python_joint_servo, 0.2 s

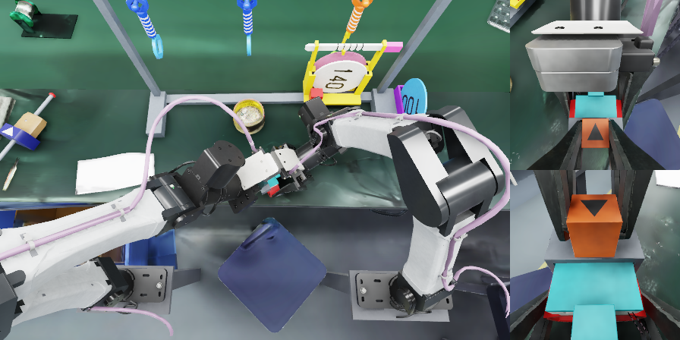R joints 27 123 68 -36 -61 -92, 242 -21 33, -41 77 -48, 88 47 0, 65. L joints -50 86 41 -2 9 8, 228 5 94, 33 -61 -72, -88 -48 1, 20. Camera 55 3 715, 30 2 -95, 2 -100 -2
right.servo_j([0.470, 2.153, 1.179, -0.632, -1.067, -1.610])
right.gripper.move(0.065)
left.servo_j([-0.867, 1.501, 0.710, -0.031, 0.150, 0.147])
left.gripper.move(0.020)

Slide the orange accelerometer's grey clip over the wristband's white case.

right.servo_j([0.468, 2.158, 1.179, -0.629, -1.065, -1.611])
right.gripper.move(0.059)
left.servo_j([-0.875, 1.548, 0.752, -0.033, 0.145, 0.141])
left.gripper.move(0.018)
